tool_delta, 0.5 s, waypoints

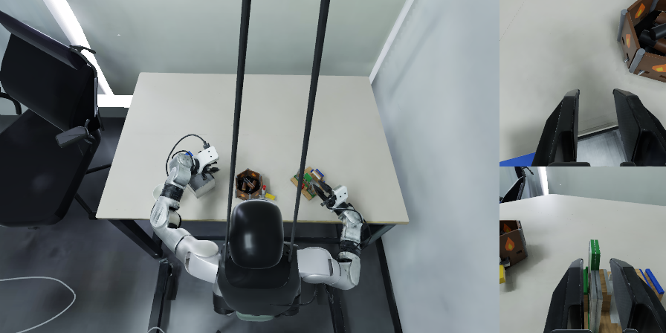R 261 926 477, -59 2 81, 81 1 59, 18. L -106 910 542, 59 71 39, 41 15 -90, 26. Camera 1019, 1 86 51, 100 -2 0

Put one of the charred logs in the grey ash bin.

R500500499500499499499 L546564542462483567498
